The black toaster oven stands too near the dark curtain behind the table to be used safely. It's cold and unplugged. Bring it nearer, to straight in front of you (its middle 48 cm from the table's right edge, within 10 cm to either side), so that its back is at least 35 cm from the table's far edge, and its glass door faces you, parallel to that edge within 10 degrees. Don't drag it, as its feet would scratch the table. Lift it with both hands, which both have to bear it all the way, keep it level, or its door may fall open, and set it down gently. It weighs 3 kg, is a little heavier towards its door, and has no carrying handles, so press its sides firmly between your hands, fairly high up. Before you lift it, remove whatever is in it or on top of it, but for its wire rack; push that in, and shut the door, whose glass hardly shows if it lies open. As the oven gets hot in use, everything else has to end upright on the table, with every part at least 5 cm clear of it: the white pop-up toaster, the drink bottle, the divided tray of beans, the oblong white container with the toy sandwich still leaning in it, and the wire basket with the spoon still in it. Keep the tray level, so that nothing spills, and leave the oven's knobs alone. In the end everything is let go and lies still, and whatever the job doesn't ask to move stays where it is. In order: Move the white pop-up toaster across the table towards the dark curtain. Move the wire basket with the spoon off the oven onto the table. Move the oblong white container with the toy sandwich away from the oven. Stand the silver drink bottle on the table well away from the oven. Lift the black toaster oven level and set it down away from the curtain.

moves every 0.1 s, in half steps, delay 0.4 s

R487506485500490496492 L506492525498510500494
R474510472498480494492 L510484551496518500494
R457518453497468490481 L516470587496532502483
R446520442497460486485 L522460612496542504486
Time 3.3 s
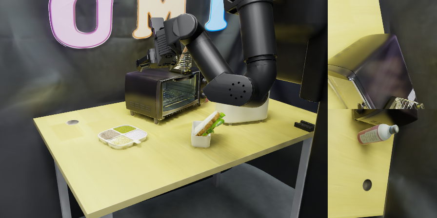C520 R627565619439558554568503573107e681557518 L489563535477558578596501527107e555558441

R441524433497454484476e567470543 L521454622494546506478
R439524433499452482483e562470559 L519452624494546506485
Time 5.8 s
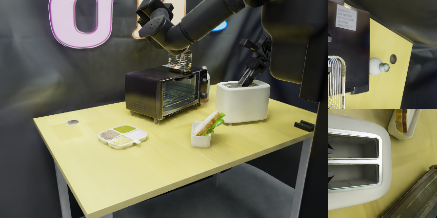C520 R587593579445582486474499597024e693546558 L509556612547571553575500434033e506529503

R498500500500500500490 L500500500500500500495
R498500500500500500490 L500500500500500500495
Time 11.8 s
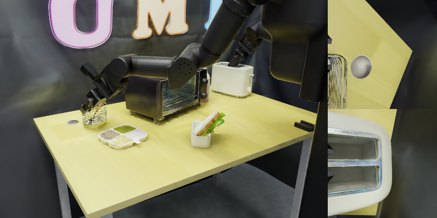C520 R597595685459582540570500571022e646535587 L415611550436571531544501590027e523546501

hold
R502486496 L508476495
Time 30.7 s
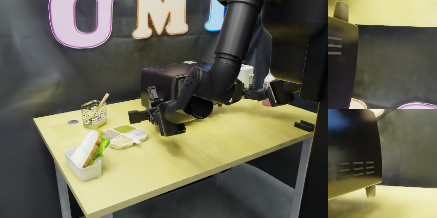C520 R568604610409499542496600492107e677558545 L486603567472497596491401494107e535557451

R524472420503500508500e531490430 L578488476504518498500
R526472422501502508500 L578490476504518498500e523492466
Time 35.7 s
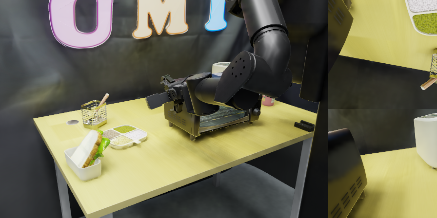C520 R608588577436539566514590460107e707532496 L502589535469540586466411529107e557540414

hold
hold
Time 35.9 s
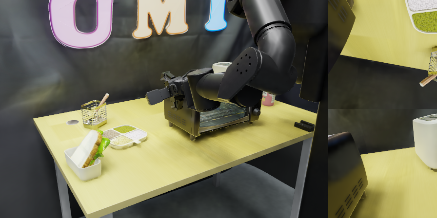C520 R609586576437540566514590459107e708529495 L502586533469540586465411529107e558538413

hold
hold
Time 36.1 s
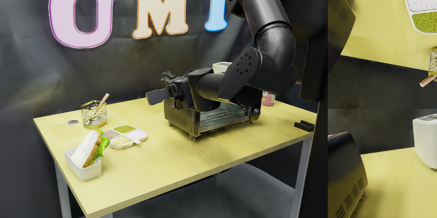C520 R609586576437540566514590459107e708529495 L502586533469541586465411530107e558538413

hold
hold
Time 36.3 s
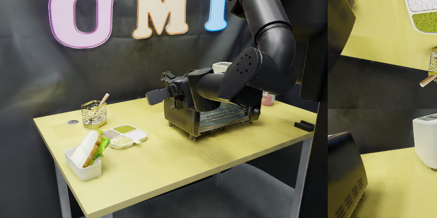C520 R609586576437540566514590459107e708529495 L502586533469541586465411529107e558538413

hold
hold
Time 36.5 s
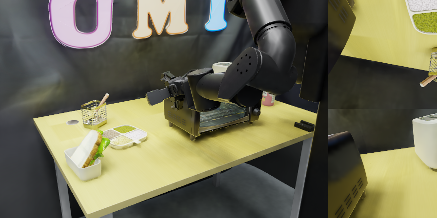C520 R609586576437540566514590459107e708529495 L502586533469541586465411529107e558538413

hold
hold
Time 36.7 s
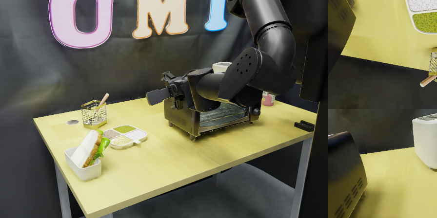C520 R609586576437540566514590459107e708529495 L502586533469541586465411529107e558538413

hold
hold
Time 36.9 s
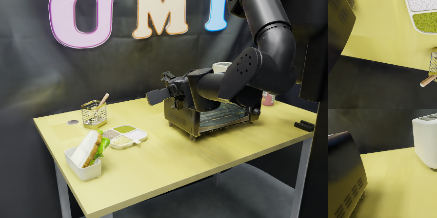C520 R609586576437540566514590459107e708529495 L502586533469540586465411529107e558538413

done
